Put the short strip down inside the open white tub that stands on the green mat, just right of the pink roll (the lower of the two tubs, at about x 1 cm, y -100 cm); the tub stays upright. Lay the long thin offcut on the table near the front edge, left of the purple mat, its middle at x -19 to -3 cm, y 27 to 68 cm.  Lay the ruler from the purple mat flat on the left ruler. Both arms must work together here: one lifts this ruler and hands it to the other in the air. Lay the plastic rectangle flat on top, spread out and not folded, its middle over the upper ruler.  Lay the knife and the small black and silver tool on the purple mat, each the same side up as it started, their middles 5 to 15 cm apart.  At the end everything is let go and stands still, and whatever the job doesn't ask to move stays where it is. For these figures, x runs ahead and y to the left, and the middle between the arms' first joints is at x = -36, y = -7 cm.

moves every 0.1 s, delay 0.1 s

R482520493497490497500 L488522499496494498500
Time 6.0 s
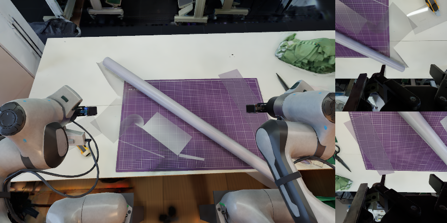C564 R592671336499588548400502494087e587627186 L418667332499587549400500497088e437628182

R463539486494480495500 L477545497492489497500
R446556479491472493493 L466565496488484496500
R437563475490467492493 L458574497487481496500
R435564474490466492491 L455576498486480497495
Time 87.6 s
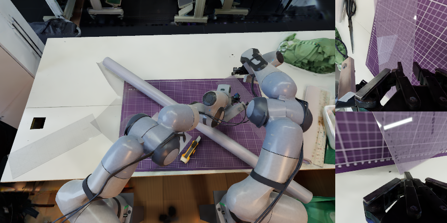C564 R610762449462585536408465486000e603660322 L603753386561572533436569466028e487661300

R498564481497498496500
R498565481497498496500
R498566481497499497500
R498567480497499497500
R498567480497498496500
R497568480496498496500
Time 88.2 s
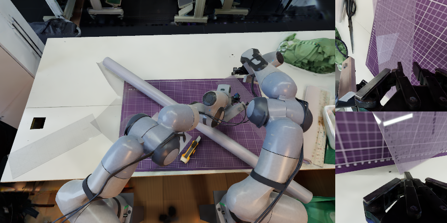C564 R610762450461585537408464486000e603660322 L603753386561572533436569466028e487661300

R497568480496498496500
R497569479496498496500e497520506
R497569479496498496500
R497569479496498496500
R497569479496498496500
R497569479496498496500
R497569479496498496500
R497569479496498496500
R497569479496498496500
R497569479496498496500
R497569479496498496500
R497569479496498496500
R497569479496498496500
R497569479496498496500
R497569479496498496500
R500500500500500500500
hold
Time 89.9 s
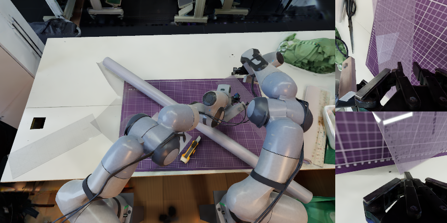C564 R610762450461585537408464486000e603660322 L603753386561572533436569466028e487661300

R500500499
R500503499
R501503499
R501503499
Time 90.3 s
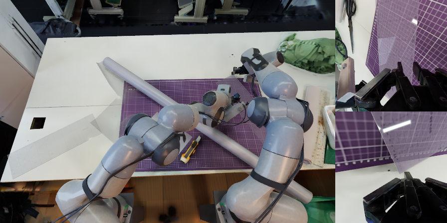C564 R610761450461584537408464486000e603659321 L603753386561572533436569466028e487661300

R502503497499500498500
R504502494498499497500
R505501492498499495500
R507500490497498494500
R506499491497498494500
R504499493497499495500
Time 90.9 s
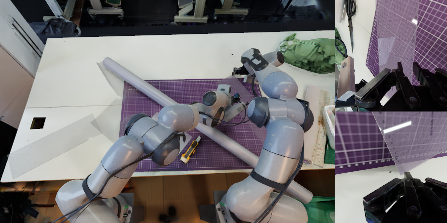C564 R611761448462585536407465486000e603659321 L603753386561572533436569466028e487661300

R502499494498499495500
R502501495498499496500
R502501495498500496500
R502501496498500496500
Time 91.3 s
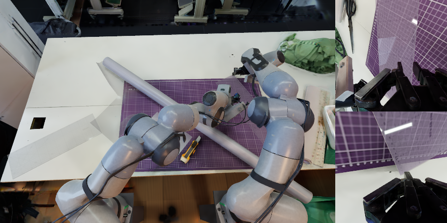C564 R611761448463586535407466485000e602658321 L603753386561572533436569466028e487661300

R502501497499500497500
hold
hold
hold
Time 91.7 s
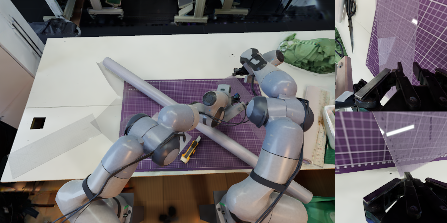C564 R611761447465587534406468485000e601657321 L603753386561572533436569466028e487661300

hold
hold
hold
hold
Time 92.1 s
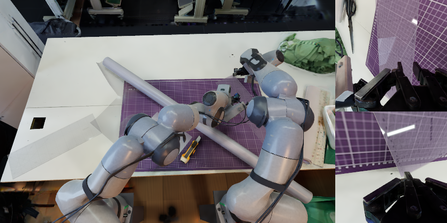C564 R612761447465587534406468485000e601657321 L603753386561572533436569466028e487661300

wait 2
R499503500
R499508499
R498514498
R498518497
R498522496
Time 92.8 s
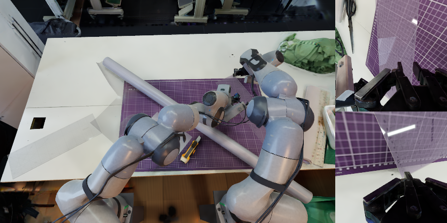C564 R612762447466588534406469486000e601657321 L603753386561572533436569466028e487661300

R497525495
R497525495
R497525495
R496525497
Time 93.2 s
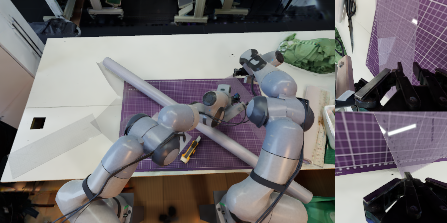C564 R612762447466588535406469486000e601657321 L603753386561572533436569466028e487661300

R495525498
R494525500
R493526502
R492526504
R491526506
R490527507
R490527509
R491528508
R492528507
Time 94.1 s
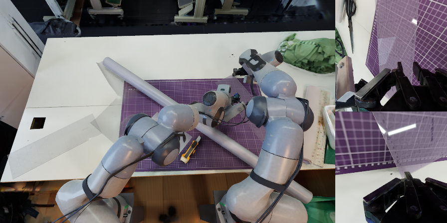C564 R611762447466587535406469486000e601657321 L603753386561572533436569466028e487661300

R493528506
R494529505
R494529505
R494529505
R500500500500500500500
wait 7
R500498501
R500496502
R500496504
R500497506
R500498508
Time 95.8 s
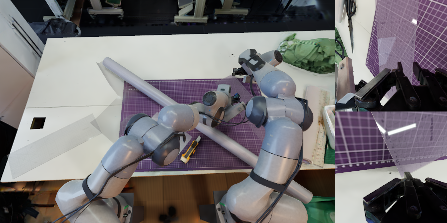C564 R611761448466587535406469486000e601657321 L603753386561572533436569466028e487661300

R501498511
R501498511
R501499510
R501502508
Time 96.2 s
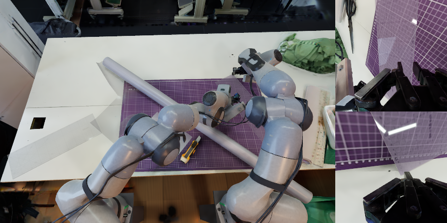C564 R610760449467587535406470486000e600657321 L603753386561572533436569466028e487661300

R501503507
R502503507
R502503507
R502502508
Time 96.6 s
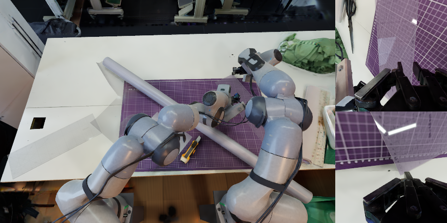C564 R610761448466588534406469486000e600658322 L603753386561572533436569466028e487661300

R502499508
R501497507
R500498504
R500498502
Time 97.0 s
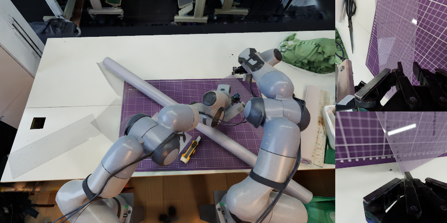C564 R611762450466587535406469486000e601660322 L603753386561572533436569466028e487661300

R500498500
R500498499
R500498498
R500498498
R500498498
R500498498
R500498498
R500498498
R500498498
R499498498
R499499498
R499499498
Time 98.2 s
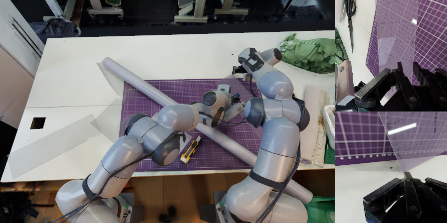C564 R611761451466587535406470485000e601661322 L603753386561572533436569466028e487661300

R499500498
R500500498
R500501498
R500501498
R500503497
R500507496
R500510496
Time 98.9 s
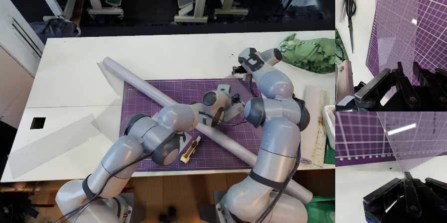C564 R611762450466588534406469486000e601660322 L603753386561572533436569466028e487661300

R501513495
R501519494
R501524493
R500529491
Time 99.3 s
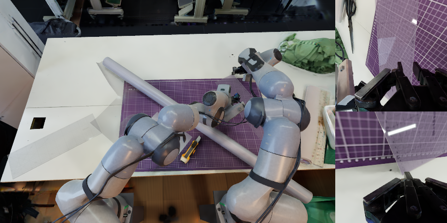C564 R611762450466588535406469486000e601660322 L603753386561572533436569466028e487661300

R500534489
R500537489
R500540488
R500543487
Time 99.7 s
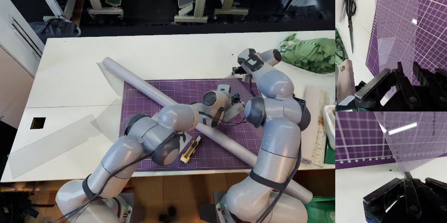C564 R611762450467587536406470487000e600659322 L603753386561572533436569466028e487661300

R500545486
R500548485
R500550484
R500552484
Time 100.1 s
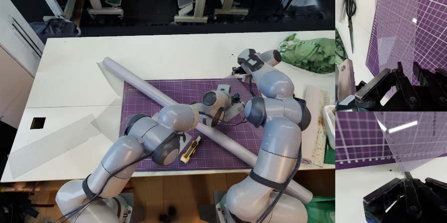C564 R611762450467587536406470487000e600659322 L603753386561572533436569466028e487661300

R500553483
R500555482
R500557482
R500558481
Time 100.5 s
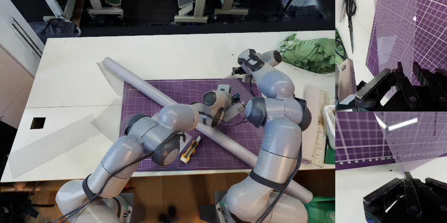C564 R611762450467587537406470487000e601659322 L603753386561572533436569466028e487661300

R500559481
R500561480
R500562480498498500500
R500562480498498500500
